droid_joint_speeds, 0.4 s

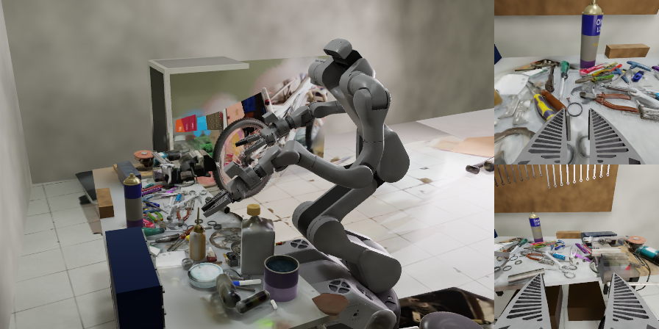R joints -128 4 8 -163 5 -18 6, 335 -265 180, 92 -2 -38, -2 -100 0, 119. L joints 52 10 18 -122 -30 59 31, 605 89 68, 82 -10 -57, -11 -99 1, 39. Camera 1030 1679 855, -33 -88 -34, -94 35 0

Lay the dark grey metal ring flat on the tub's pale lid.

[0.00, 0.00, 0.00, 0.00, 0.00, 0.00, 0.00, 0.01, -0.15, 0.05, 0.10, 0.18, -0.01, -0.01, -0.15, 0.67]
